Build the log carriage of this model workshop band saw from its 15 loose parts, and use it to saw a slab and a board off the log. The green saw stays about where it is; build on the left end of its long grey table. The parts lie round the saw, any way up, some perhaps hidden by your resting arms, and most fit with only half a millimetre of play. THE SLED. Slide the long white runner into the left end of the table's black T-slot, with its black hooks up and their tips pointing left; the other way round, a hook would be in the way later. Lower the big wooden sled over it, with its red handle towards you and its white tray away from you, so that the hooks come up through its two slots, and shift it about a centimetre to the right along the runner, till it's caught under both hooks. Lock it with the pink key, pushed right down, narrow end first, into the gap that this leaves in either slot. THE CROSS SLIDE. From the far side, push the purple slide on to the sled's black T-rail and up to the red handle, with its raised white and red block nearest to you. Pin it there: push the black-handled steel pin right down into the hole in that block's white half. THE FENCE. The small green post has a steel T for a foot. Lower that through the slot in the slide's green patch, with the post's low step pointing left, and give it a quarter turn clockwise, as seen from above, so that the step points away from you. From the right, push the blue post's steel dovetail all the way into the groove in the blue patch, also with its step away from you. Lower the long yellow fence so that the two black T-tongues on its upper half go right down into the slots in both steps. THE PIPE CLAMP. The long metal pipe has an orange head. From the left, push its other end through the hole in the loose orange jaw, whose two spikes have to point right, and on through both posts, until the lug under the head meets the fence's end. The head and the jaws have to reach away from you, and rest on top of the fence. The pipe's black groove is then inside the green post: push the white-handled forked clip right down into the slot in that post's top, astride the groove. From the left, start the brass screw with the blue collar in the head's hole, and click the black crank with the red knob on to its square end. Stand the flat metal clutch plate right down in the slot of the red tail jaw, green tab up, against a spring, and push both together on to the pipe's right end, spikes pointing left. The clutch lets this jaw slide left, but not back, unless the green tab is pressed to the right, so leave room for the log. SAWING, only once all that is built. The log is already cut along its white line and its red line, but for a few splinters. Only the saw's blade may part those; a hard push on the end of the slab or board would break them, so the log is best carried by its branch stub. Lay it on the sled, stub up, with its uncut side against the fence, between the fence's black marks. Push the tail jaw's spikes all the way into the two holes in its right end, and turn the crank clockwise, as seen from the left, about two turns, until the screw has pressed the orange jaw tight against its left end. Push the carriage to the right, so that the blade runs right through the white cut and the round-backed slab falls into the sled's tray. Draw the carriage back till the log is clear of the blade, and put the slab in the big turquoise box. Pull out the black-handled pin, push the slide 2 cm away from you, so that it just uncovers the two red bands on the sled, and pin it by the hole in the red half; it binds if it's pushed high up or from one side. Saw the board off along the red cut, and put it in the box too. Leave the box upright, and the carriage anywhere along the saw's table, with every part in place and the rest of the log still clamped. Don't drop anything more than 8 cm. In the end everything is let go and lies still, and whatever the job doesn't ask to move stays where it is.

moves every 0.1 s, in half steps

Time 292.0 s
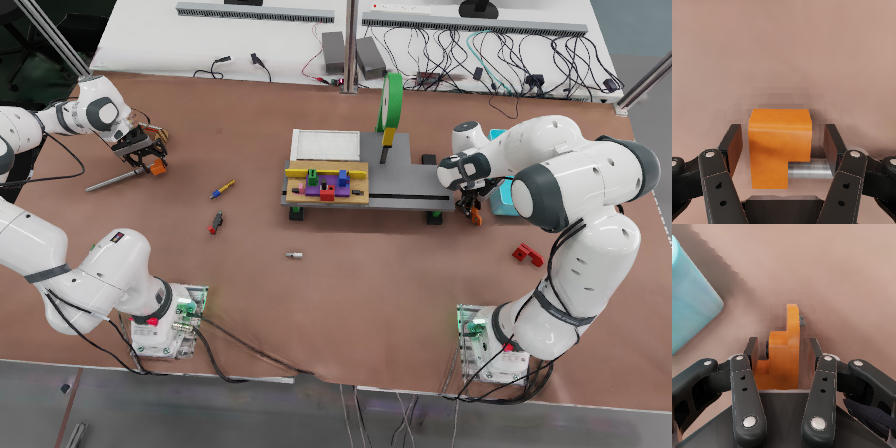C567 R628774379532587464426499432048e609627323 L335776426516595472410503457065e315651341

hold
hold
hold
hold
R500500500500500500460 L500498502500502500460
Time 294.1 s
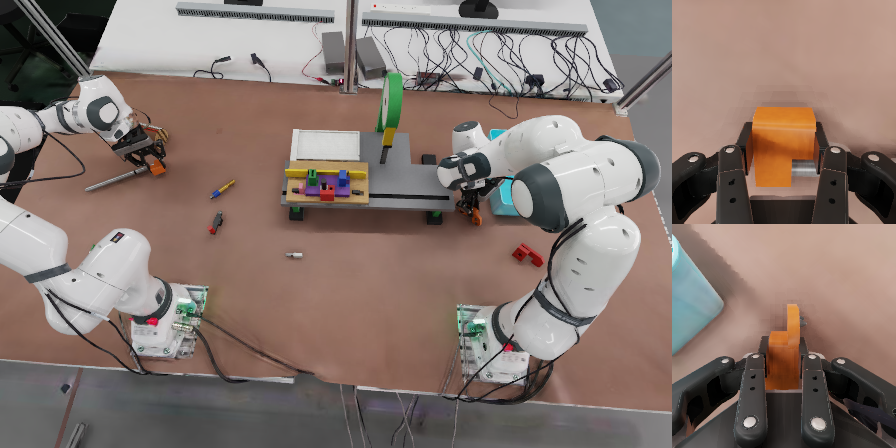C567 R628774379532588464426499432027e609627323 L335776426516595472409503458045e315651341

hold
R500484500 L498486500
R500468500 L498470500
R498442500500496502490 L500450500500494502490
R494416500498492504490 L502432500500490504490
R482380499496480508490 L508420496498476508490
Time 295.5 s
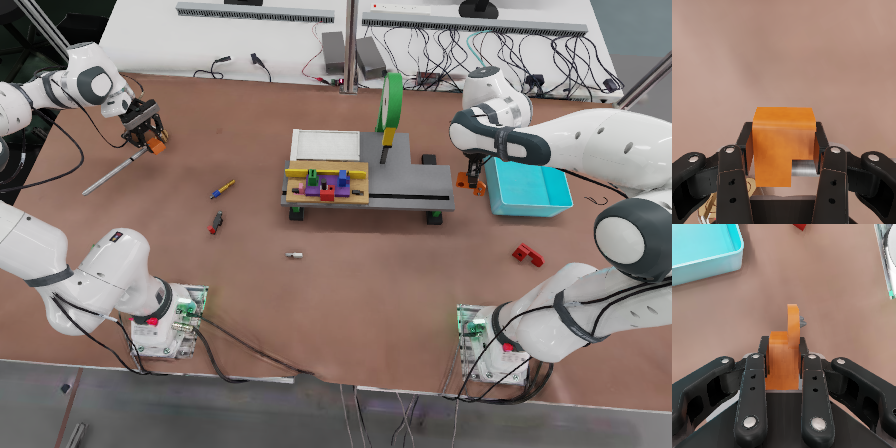C567 R610725382523593472470479407027e628613297 L346748431515596478446489416045e327635335

R445330513499448514490 L541416474497426526490
R441342513499450512490 L541420476497426526490
R435350513499452512490 L543422478499424526490
R424368512499456510490 L543424480499424524490
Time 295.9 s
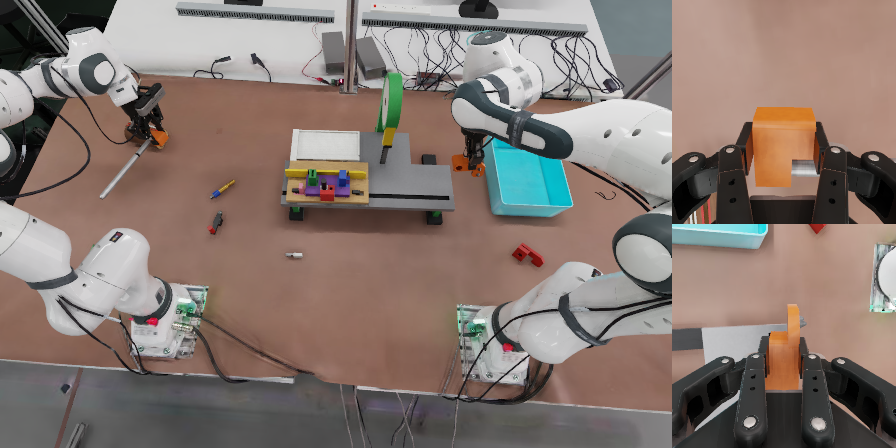C567 R600704385521595478498478403027e631613293 L354736431513597480479483404045e337626331

R414382510499460510490 L545424480499424524490
R406402511499462510490 L545426480501424524490e624436450
R403416513496464508490 L547428478501424524490e628440448
R393434519496464508490 L547432474501424524490
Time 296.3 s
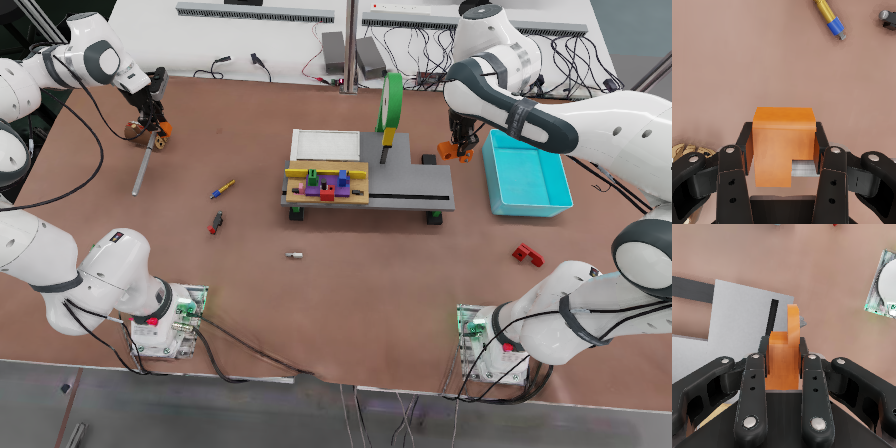C567 R586690386517597483520479404027e629613293 L363725431513598484514482403045e349620327

R385450526496464506490 L547434470501422526490
R375470530496460506490 L546442462501424524490
R367486531498458504490 L546450456501426522490
R355504533498454506490 L539466446501432522490
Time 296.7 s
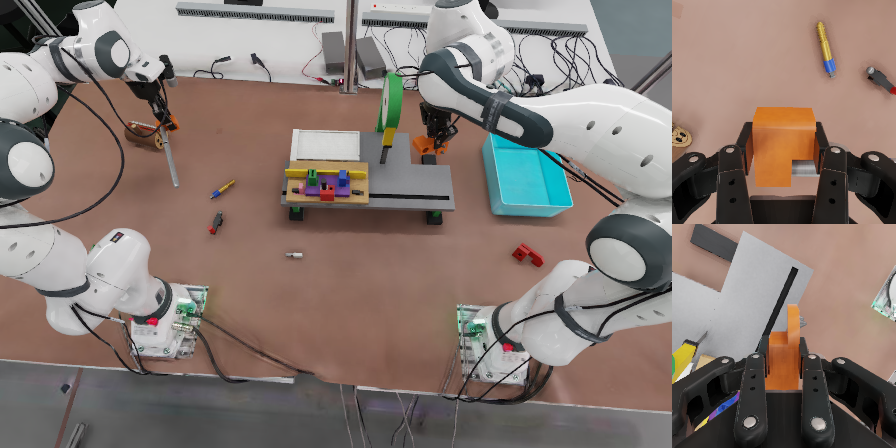C567 R568687389515598486542481411027e621614298 L374716428511599487546484413045e363615320

R344518536500452508490 L531480440501434522490
R334528540502450510490 L521500431501434522490
R332536542504448510490 L514514425503432520490
R330538543504446510490 L506530422505428520490
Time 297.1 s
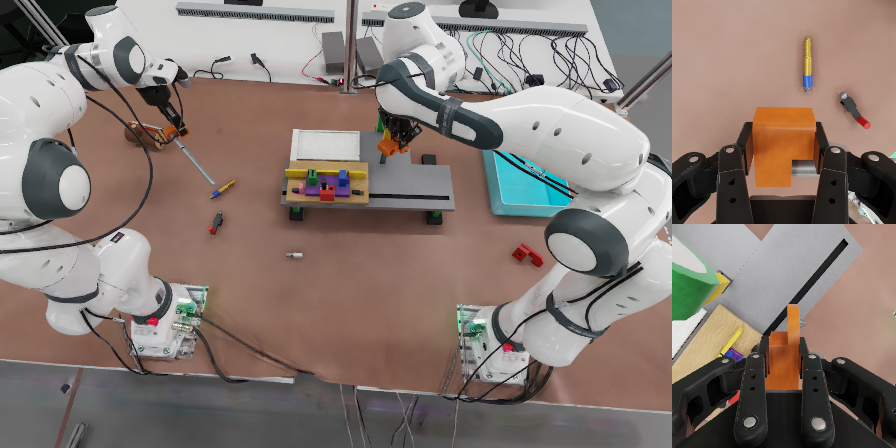C567 R544693393512599490566485426027e608619304 L383715420510599488568484429045e380613312

R330538543504446510490 L500540422507422522490e643518405
R330538545504446508490 L498546426511420523490e631526403
R330536545506446508490 L502548428513418521490
R328538545506446508490 L509546437513420519490
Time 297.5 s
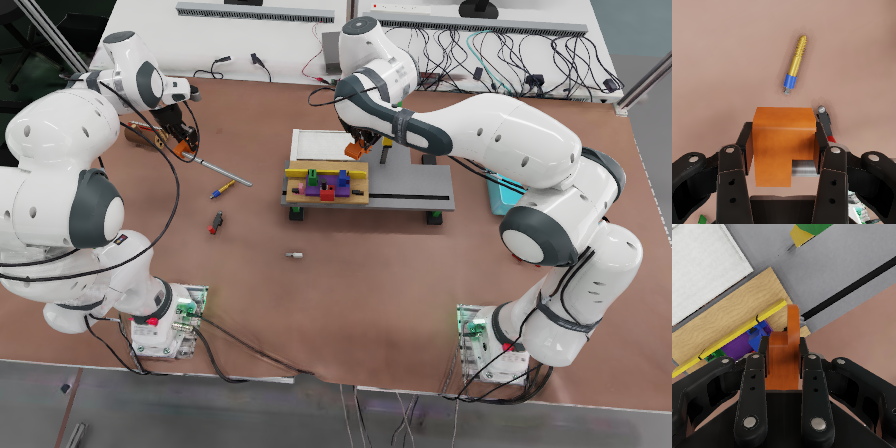C567 R520701397509600496585490448027e595627312 L389723409507599490589490455045e394615303

R328540543506446510490 L511542443513420517490
R338542540506450508490 L508534460513428515490
R348544538506452508490 L507530472515436515490
R365544533506458508490 L505524484513452513490
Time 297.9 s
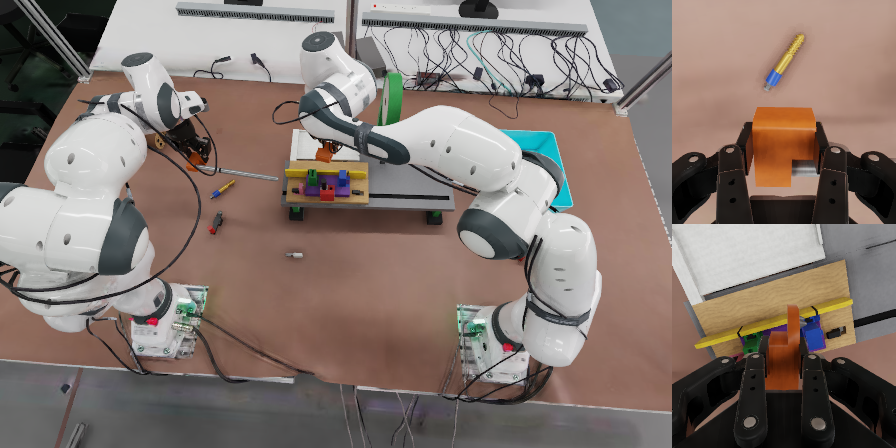C567 R497710401506600501596495473027e582641319 L396729403504600493598495483045e404618295

R379544530506462506490 L506522492513462511490
R401544523506466506490 L508520498510472507490
R419542518506470504490 L510518501510478505490
R442544511504478504490 L502516504510482505490
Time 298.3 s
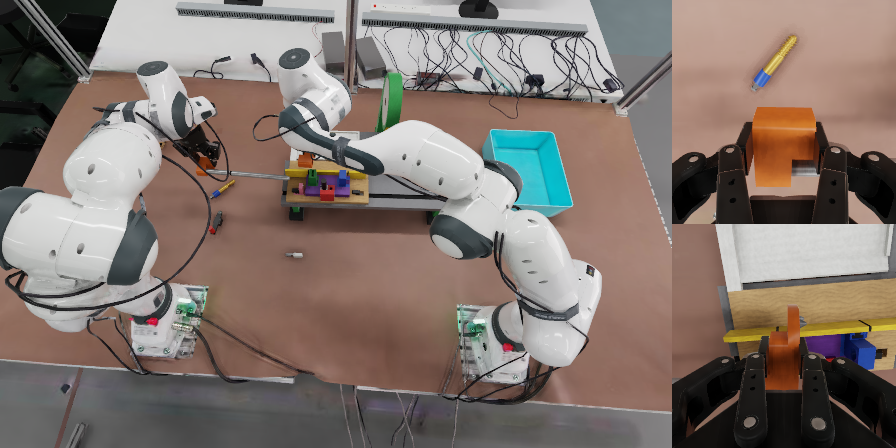C567 R483719403503600504600497491027e574654323 L402732401503600494599497489045e407620293

R458542508504484502490 L496512504510484505490
R474546501504490502490 L486508505508484506490e515510485
R486548495504496502490 L478504505508484504490e513508485
R494544492 L474502505508484504490
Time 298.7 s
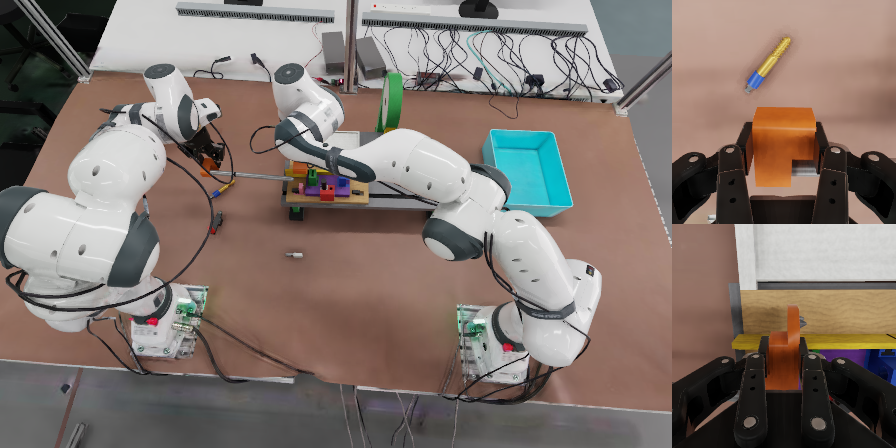C567 R478728403501600505600499497027e571659324 L404733401502600495599497490045e407620293

R501540488 L472502505508484504490
R507524488 L472502505508484504490
R509510488 L472500505508484504490
R509494490 L474500505508486504490
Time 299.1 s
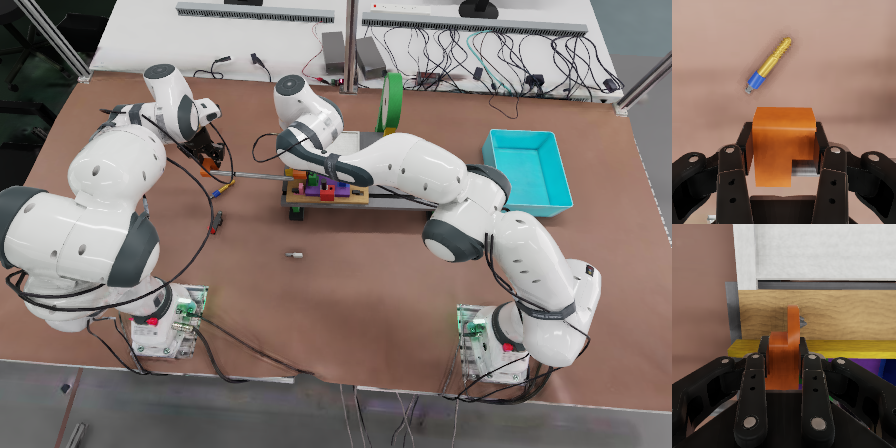C567 R477734402500600506600500498027e571658323 L404733401502600495600498490045e407620293

R509496490 L474500505508486504490
R509496490 L474500503508486504490
R509496490 L474500503508486504490
R509496490 L474500503508486504490
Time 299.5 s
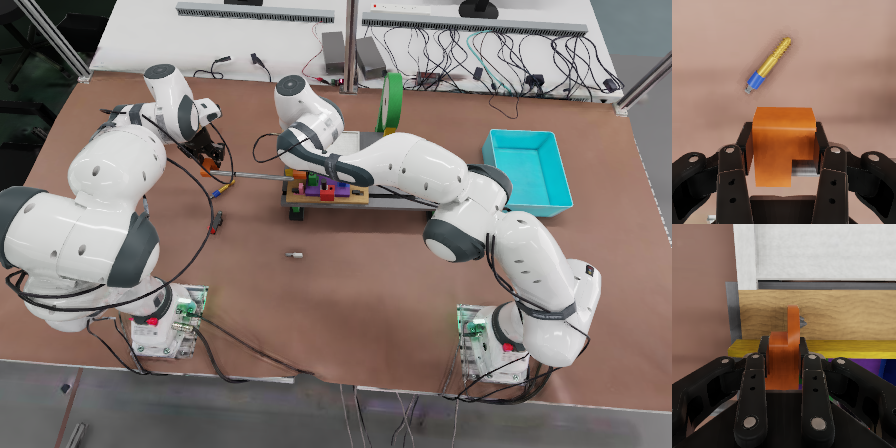C567 R477734402500600506600500498027e572657323 L404733401502600495599498490045e407620293

R509496490 L472500505508486504490
R510496492 L472500505508484504490
R508496494 L474500503506486504490
R506496496 L478496503506488502490
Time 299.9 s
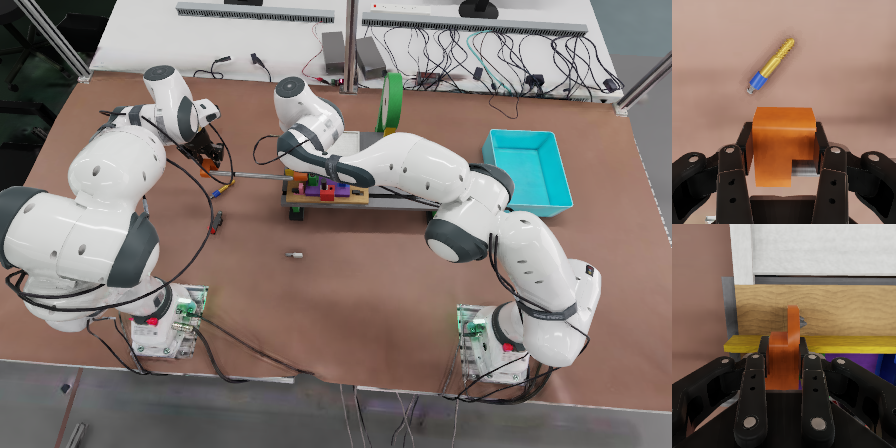C567 R478734401501600506600499498027e572656322 L403734401502600496600498492045e407620293

R504496500 L480496505506490502490
R502496504 L480496503506490502490
R500496506 L480496503506490502490
R498496508 L480496503506490502490
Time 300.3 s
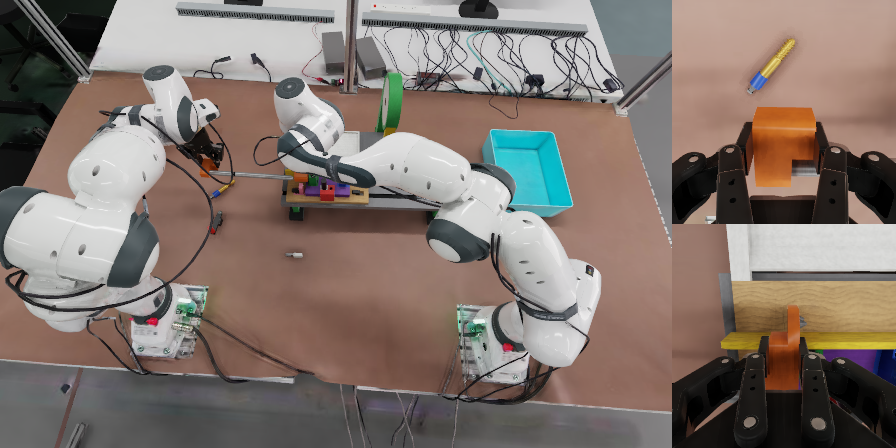C567 R479734400502600505600498497027e572655322 L403734401502600496600498492045e407620293

R498496508 L480496503506490502490
R498496508 L482496503506490502490
R498496508 L482496501506492504490
R498496508 L488496501504494504490
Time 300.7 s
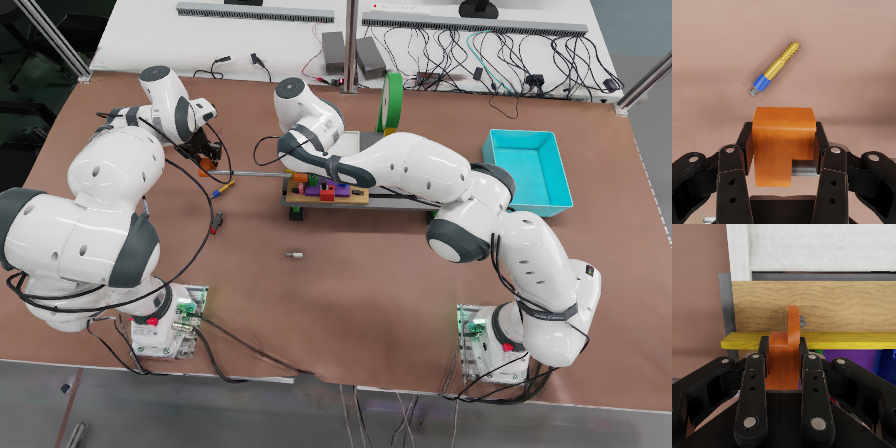C567 R479734400502600505600498497027e572655322 L401733402502600497600498495045e408620293

R498496508 L492498500
R498496508 L494498500
R498496508 L496498500
R498496508 L496498498
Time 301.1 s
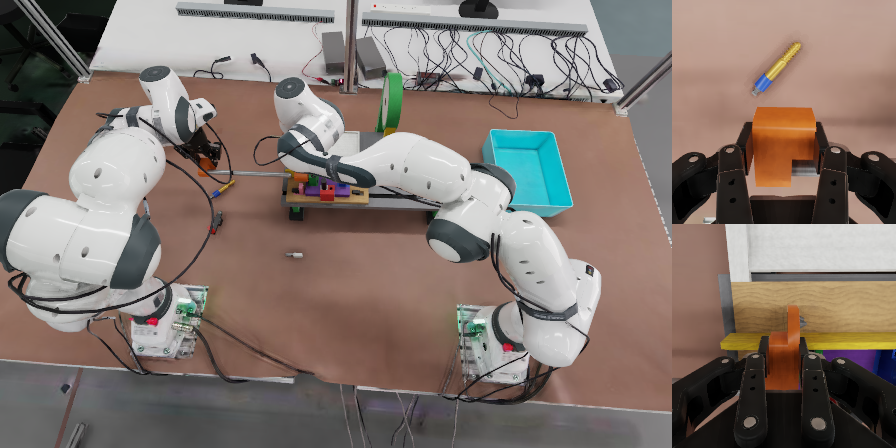C567 R479734400502600506600498497027e572655322 L401733402502600498600498495045e408620292

R498496506 L496498498
R496496506 L494498498
R496498502 L494498500
R494498502 L494498500
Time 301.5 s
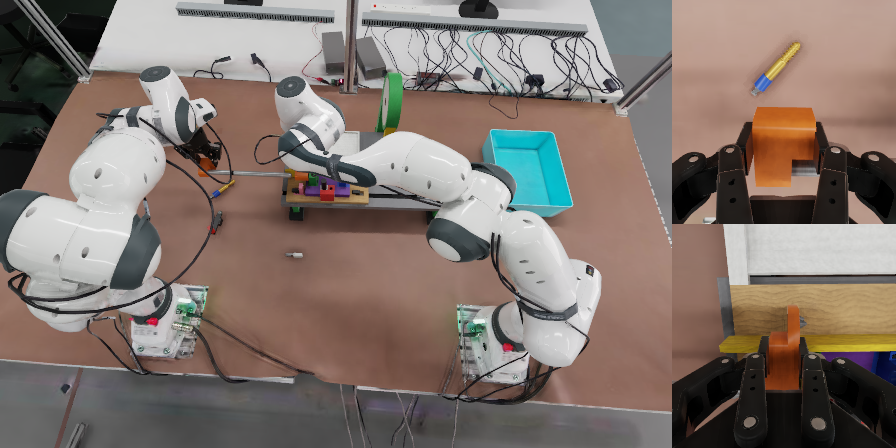C567 R479734401502600506600498497027e572655322 L401733402502600498600498496045e408620292

R494498500 L494498500
R494498500 L494498500
R494498500 L494498500
R494498500 L494498500
R494498500 L494500500
R494498500 L496500500
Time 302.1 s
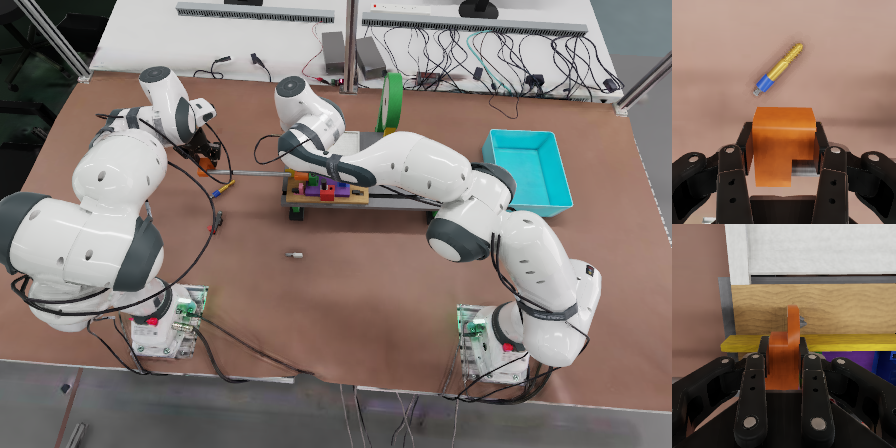C567 R479733401502600506600499497027e572655322 L401733402501600499600499497045e409621292

R496500502
hold
hold
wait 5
Le470484505
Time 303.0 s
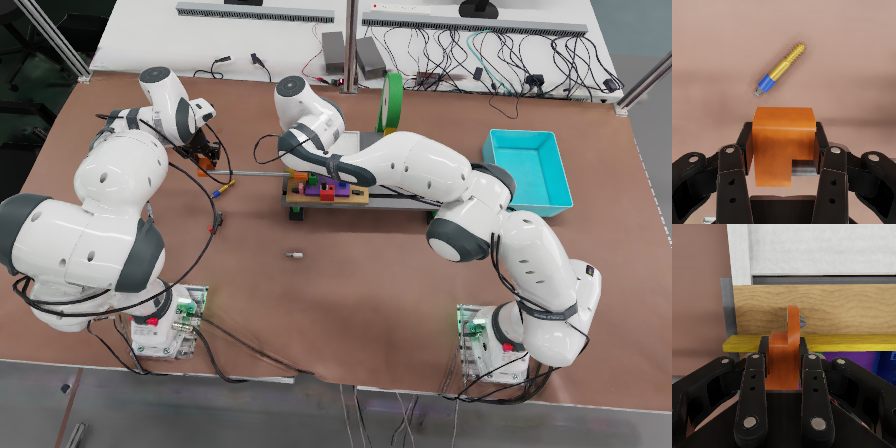C567 R478733401501600506600499497027e572656322 L400733402500600499600500497045e409621291

Le444472511
Le417460518
L506506496e393452527
L512512497494504494490e376448542
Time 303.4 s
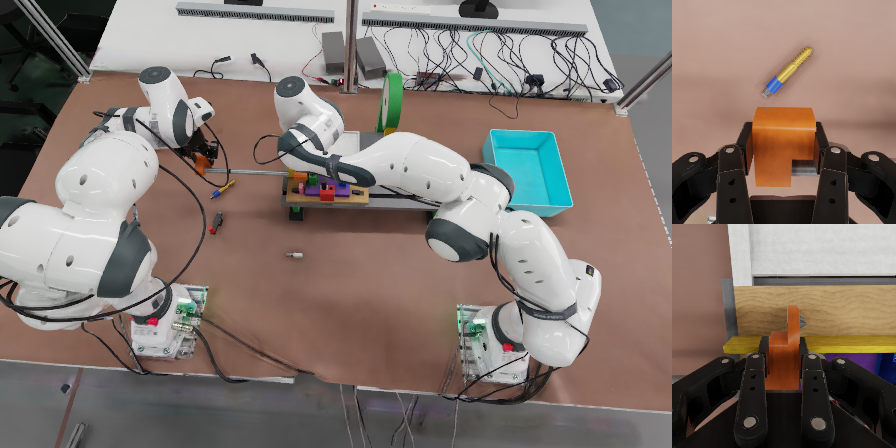C567 R478733401501600506600499497027e572656323 L399730402497600502600503498045e403618289

L514520499492504490490e367450555
L514524501492504490490e365456563
L512528501492504492490e369464567
L510530501492504494490
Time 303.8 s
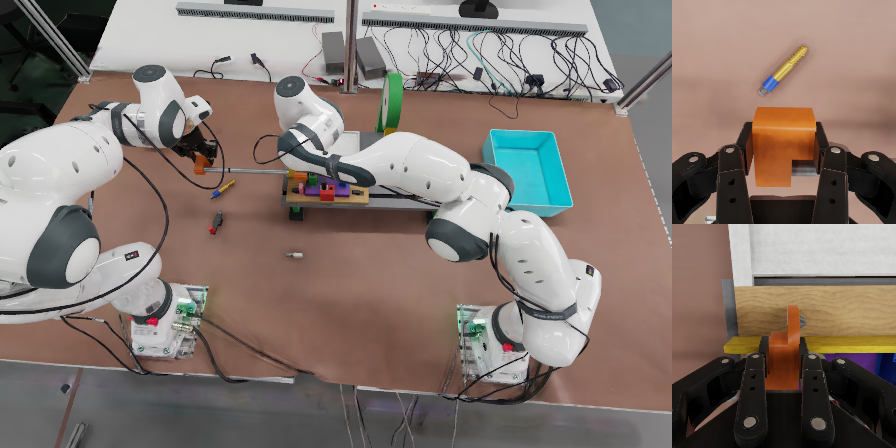C567 R478733401501600506600499497027e572656323 L399729401500600502600500498045e388613291

L510532501492504496490
L506528504494504500490
L500522506496502504490
L498518506496502504490
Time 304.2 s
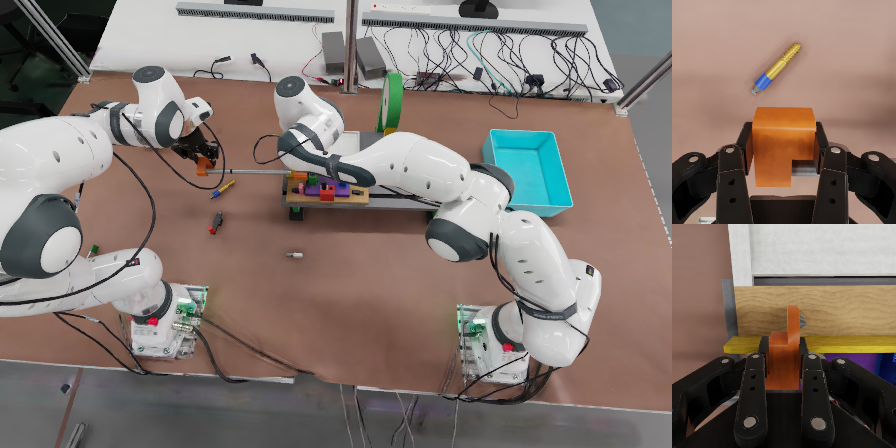C567 R478733401501600506600499497027e572656323 L401731401503600500600497498045e382612294

L498518506496502504490
L498518506496504504490
L498518506496504504490
L498518506496504504490
L498518506496504504490
L498518506496504504490
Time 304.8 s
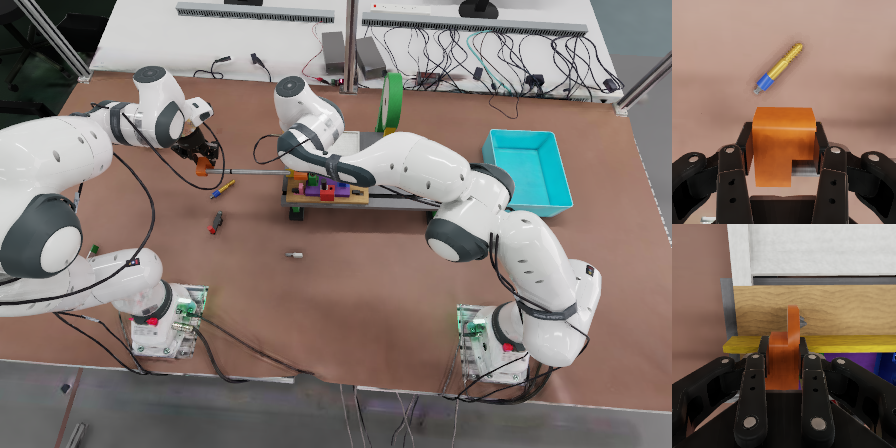C567 R478733401501600506600499497027e572656323 L400731401502600500600498498045e382612295

L502516506
L504514506
L504506506
L504500508
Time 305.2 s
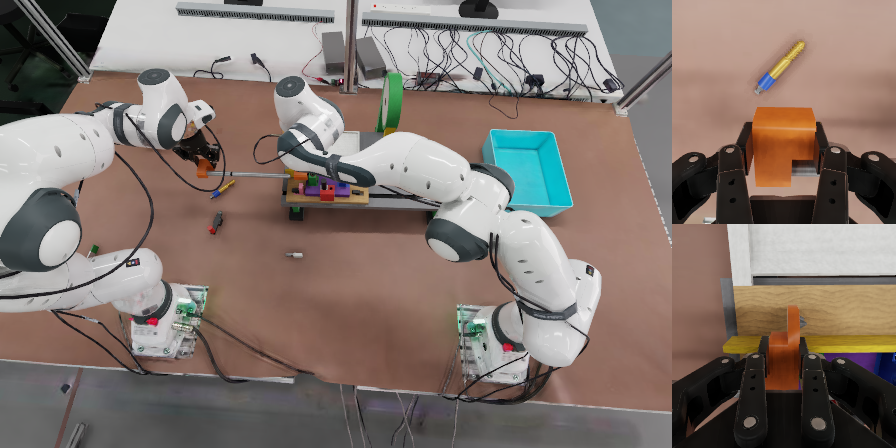C567 R478733401501600506600499497027e572656323 L400734401501600499600499497045e382612297

L502496508
L502494508
L502496506
L502496506
L502496506
L502496506
L502496506
L502496506
L502498504
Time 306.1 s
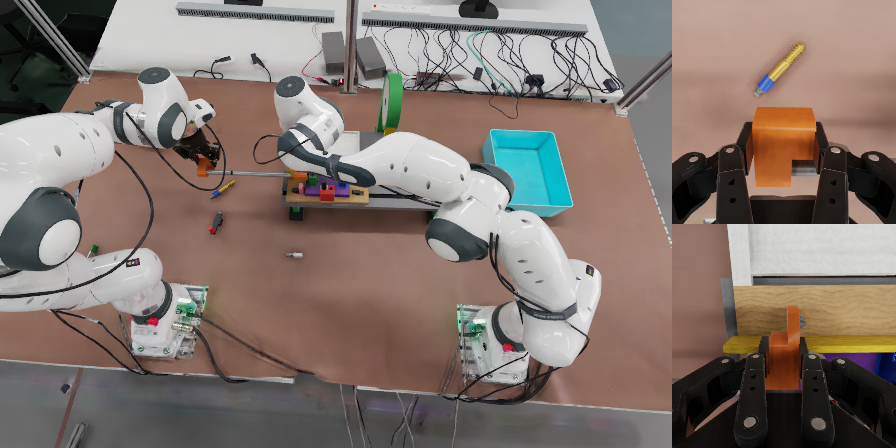C567 R478733401501600506600499497027e572656323 L400733402501600499600499496045e382612297

hold
hold
hold
hold
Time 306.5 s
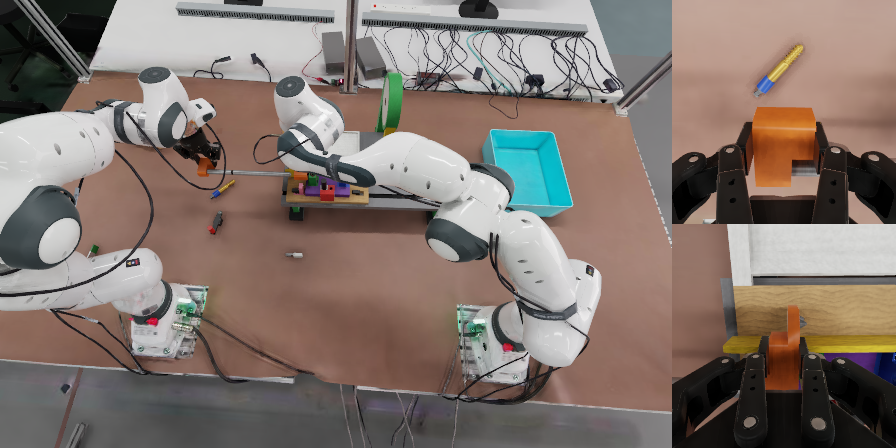C567 R478733401501600506600499497027e572656323 L401733402501600499600499496045e381612298

hold
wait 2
R502502498502498500490 L502500496
R502506498502496500490 L508500496
R502506500 L512500495500498502490
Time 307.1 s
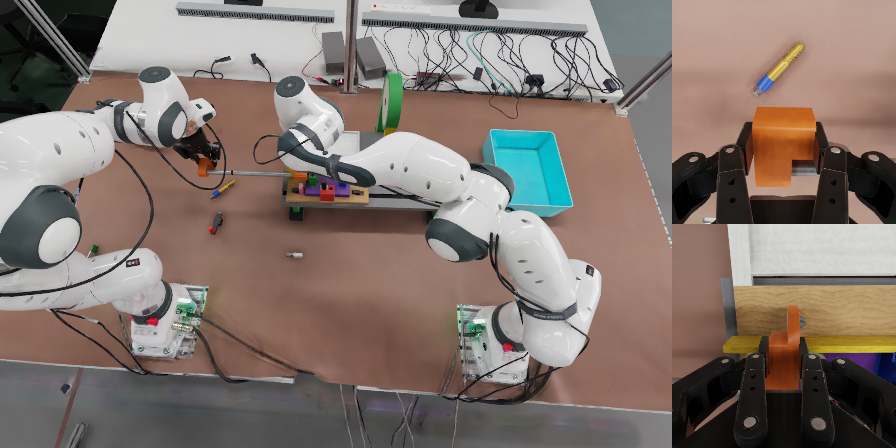C567 R478733401501600506600499497027e572656323 L401733402501600499600499497045e381612298

R502506498 L514500495
R502506498 L512500495
R502506498 L510500498
R502506498 L506502498
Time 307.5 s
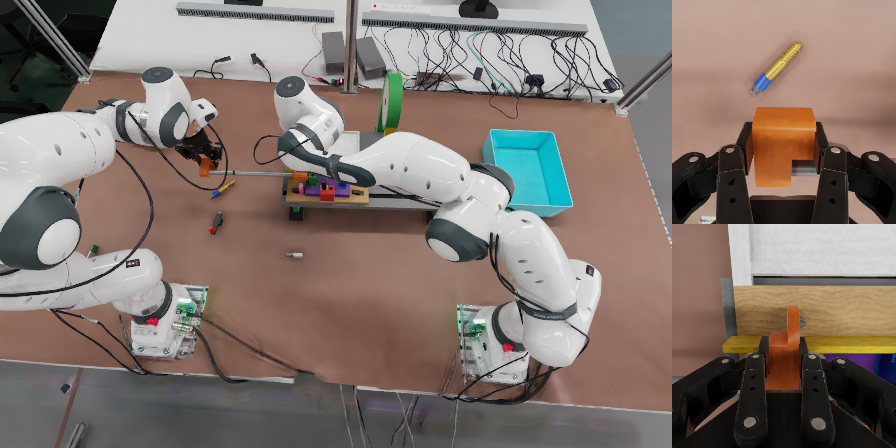C567 R478734401502600506600499498027e572656323 L402733402500600499600500498045e381612298

R502504498 L504502498
L504502498
L504502498
R498504498 L504502498
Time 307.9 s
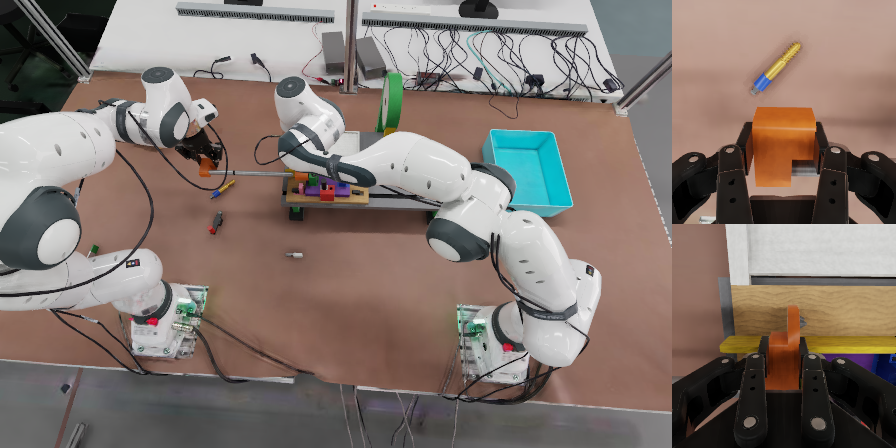C567 R479734401502600506600498498027e572655322 L402733401500600499600500498045e381612298

R496504500 L504502498
R496504500
R496502500
R496502500
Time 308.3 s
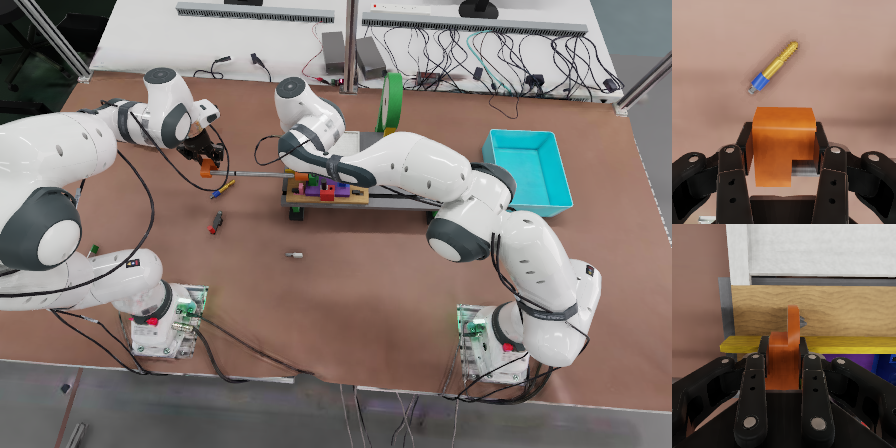C567 R479734401502600506600498498027e572655322 L403733401500600499600500497045e382612297

R496502500 L496500502
R496502500 L496500502
R496502500
R498502500 L502498502
R498502498 L506496502
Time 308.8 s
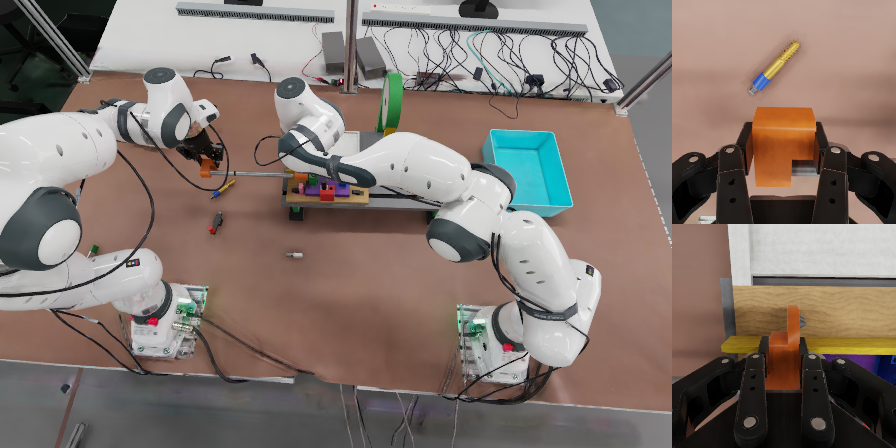C567 R479734401501600507600499498027e572655322 L403733401500600498600500497045e382612298

L506496502
L504494502
L502496502
L500496502
L500496502
L500496502
L500496502
hold
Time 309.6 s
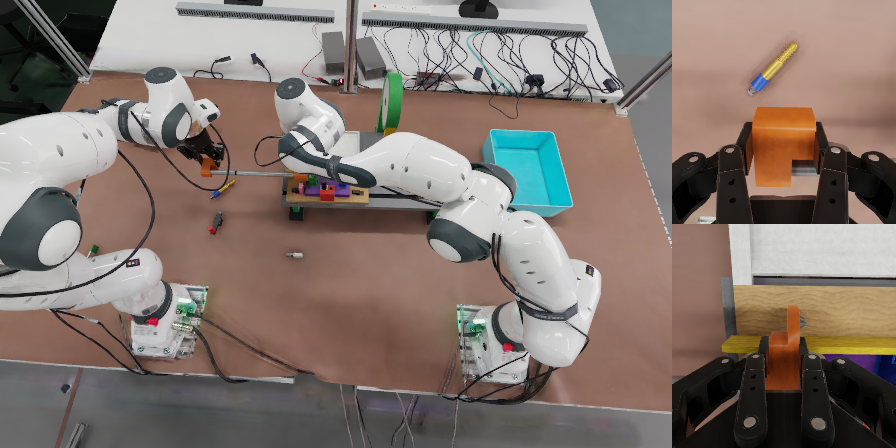C567 R478734401501600507600499499027e572655322 L403733402500600499600500497045e382612297

hold
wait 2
L506500498
L510500498
L516500499
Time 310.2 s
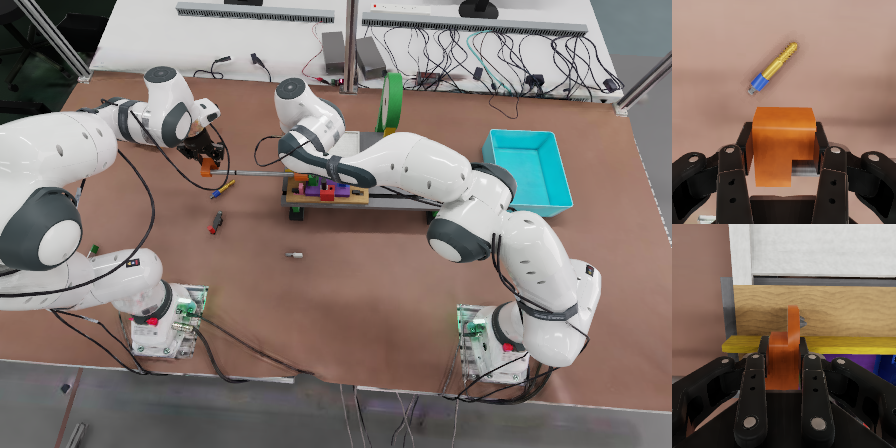C567 R479734401501600507600499499027e572655322 L403733401500600499600500498045e382612297

L520500499
L524500499
L526498499
L522498501
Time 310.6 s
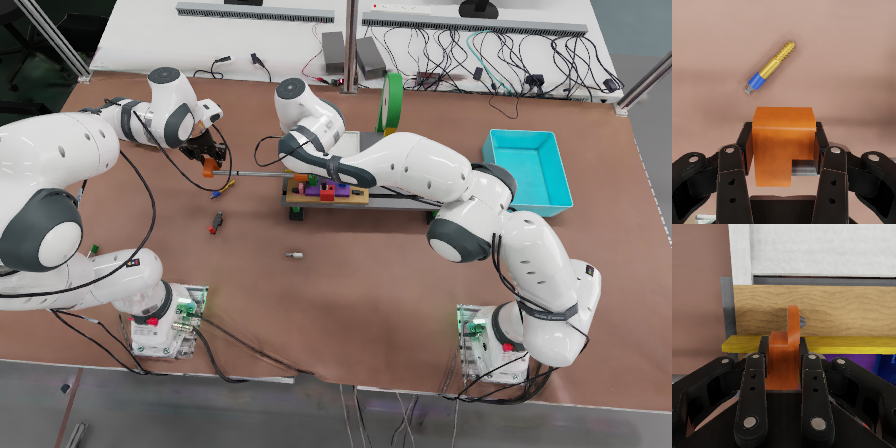C567 R479734401501600507600499499027e572655322 L405733401499600499600501498045e382612297

L518500501
L514500501
L514500501
L514500501
L514500501
L514500501
L514500501
L512500501
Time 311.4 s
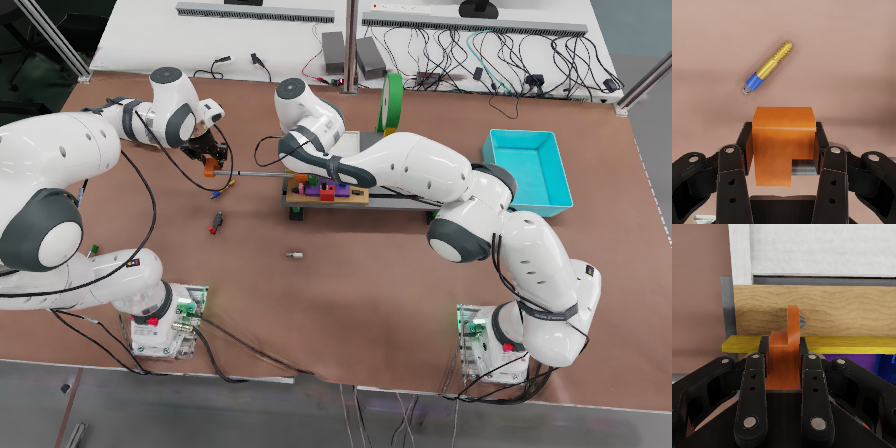C567 R479734401501600507600499499027e572655322 L406733401499600499600501498045e382612298

L510500500
L506500500
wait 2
L504500498
L508500498
L512500497
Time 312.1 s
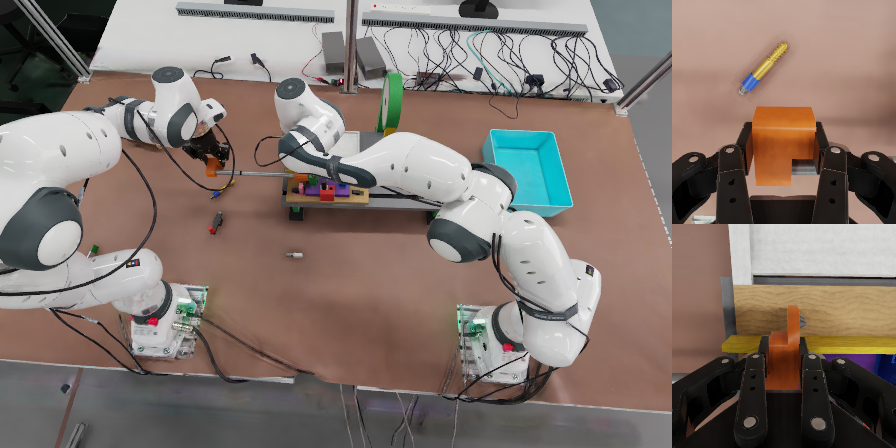C567 R479734401501600507600499499027e572655322 L408733401500600499600500497045e382612298

L516500497
L516500497
L516502497
R500502500500500500514 L512502497
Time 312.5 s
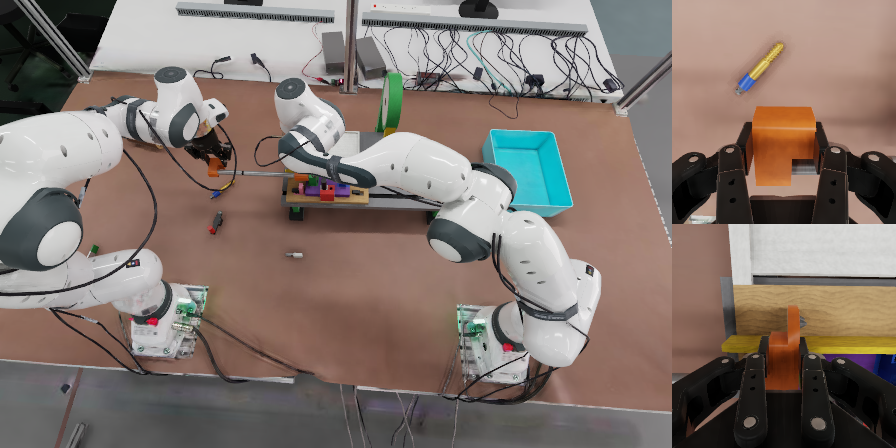C567 R479734401501600507600499499027e572655322 L409733401500600499600500497045e382612298

R500502500500500500511 L512502497
R500502500500500500511 L512502497
R500502502500500500505 L508502498
R498494506
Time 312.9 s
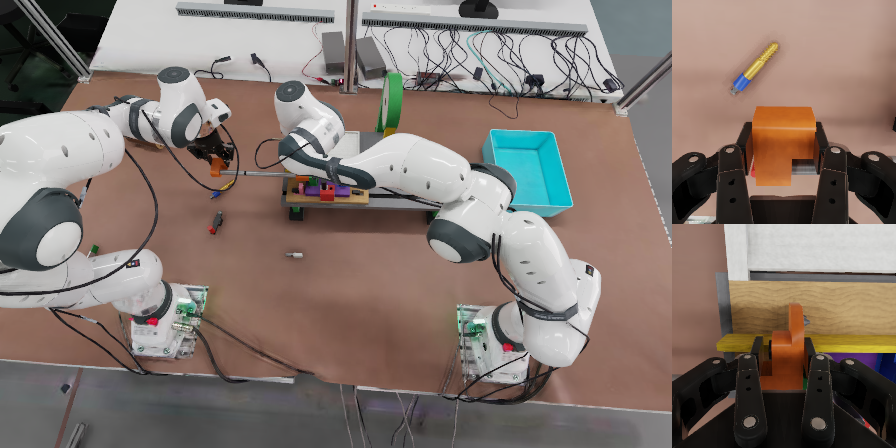C567 R479735400502600506600498499038e572655322 L411733401500600499600500497045e382612299

R496490508 L496502498
R496488508 L494502498
R496488508 L494500498
R496488508 L494500500
R496488508 L494500500
R496488508 L494500500
R496488508 L494500500
R496488508 L494500500
R498490504 L500500500506498500490
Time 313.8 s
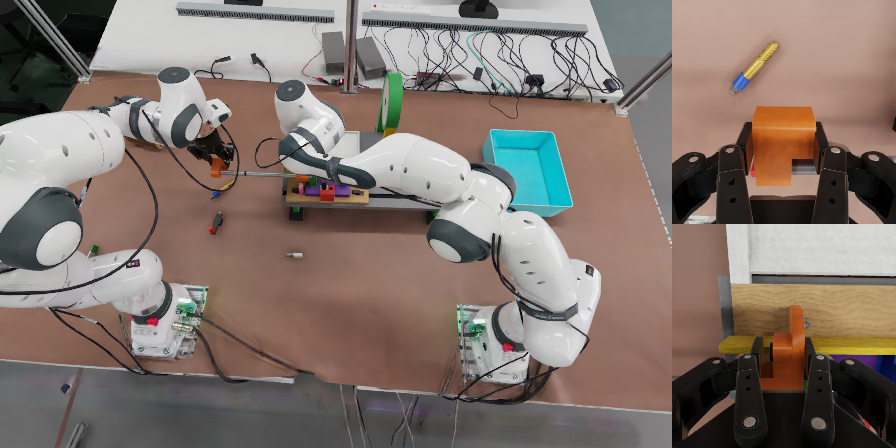C567 R479735401502600507600499499038e572655322 L411733401500600499600500497045e382612299

R498492502 L506500500510498500490
R500496502 L506500500510498500490
L512502497512500499490
L516502495514500499490
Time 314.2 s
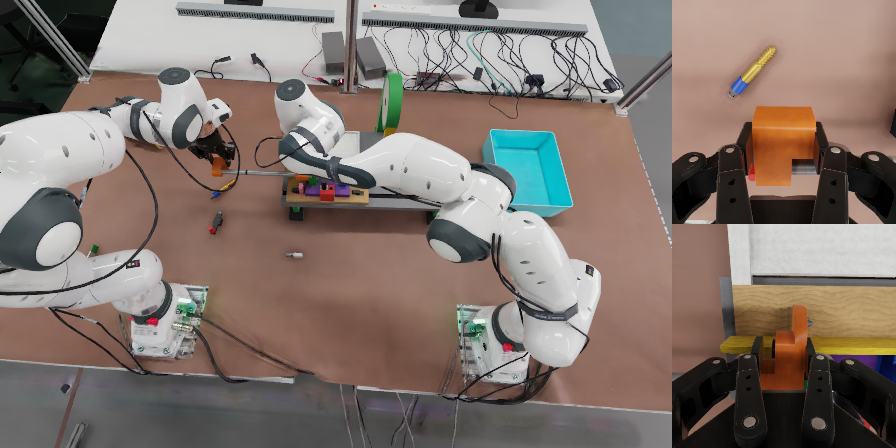C567 R479734401501600507600499499038e572655322 L412733402500600501600500497045e382612299

L512500493514498499490
L508500492510498500490
L500498490508498502490
L498496490508498502490
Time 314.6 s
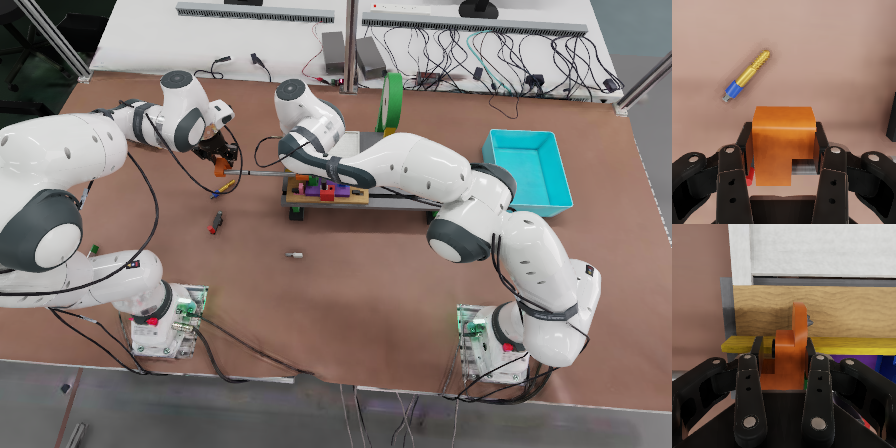C567 R479734401501600507600499499038e572655322 L414733402501600503600499497045e382612298

L498494492508498502490
L496494492508498502490
L496494492508498502490
L496494492508498502490
L496494492508498502490
L496494492508498502490
L496494490508498502490
L496494490506498502490
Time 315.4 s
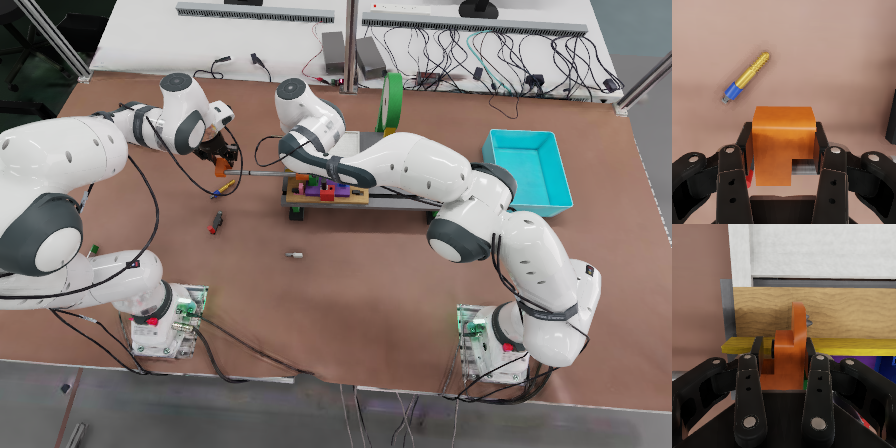C567 R479734401501600507600499498038e572655322 L414733402501600505600499498045e383612297

L496494492
L496496494
L498498498
hold
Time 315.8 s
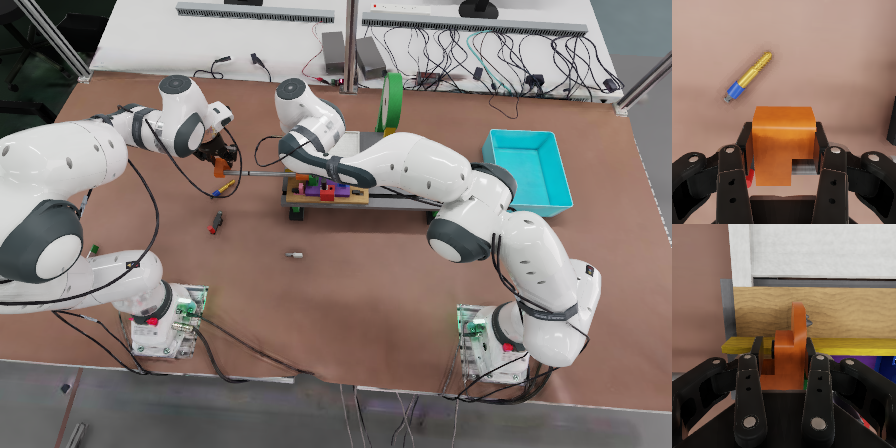C567 R479734401501600507600499498038e572655322 L413733401500600506600500498045e383612295

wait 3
R500498502
hold
hold
R500494502
R500488500
R500478500
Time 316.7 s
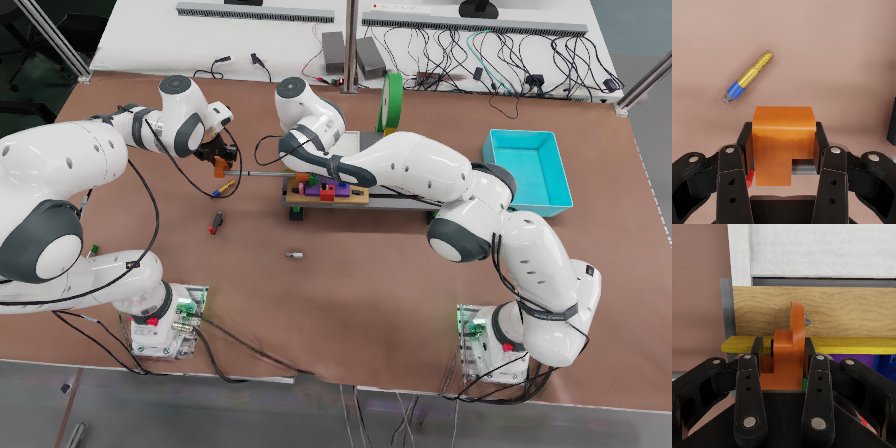C567 R479733401501600507600499498038e573655322 L413733401500600506600500498045e383612295

R500470498
R500466498
R500466498
R500472498
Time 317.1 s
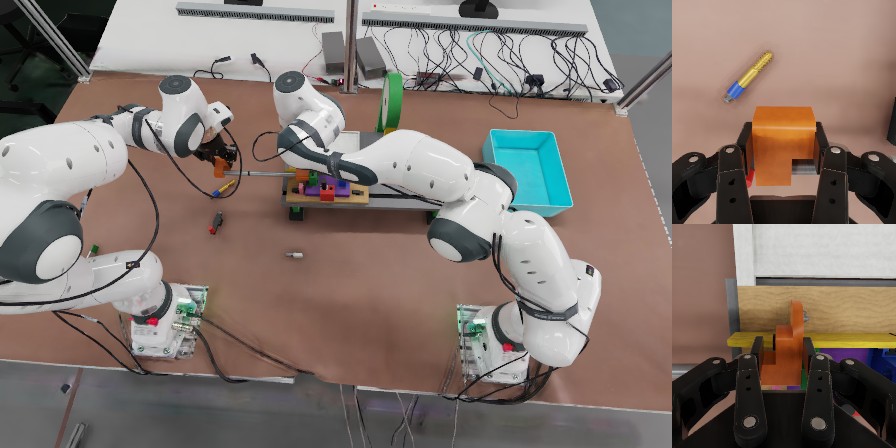C567 R478729401501600507600499498038e573655322 L413733401500600506600500498045e384612295

R502476498
R502486498
R502492498
R502496498
